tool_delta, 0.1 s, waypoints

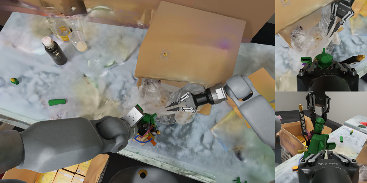R 129 901 249, -90 40 -18, -28 -22 93, 11. L 32 873 192, 37 87 33, 67 0 -74, 36. Camera 1158, 0 94 34, 100 0 0

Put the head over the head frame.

R500500500500500500501 L501501499500499501512
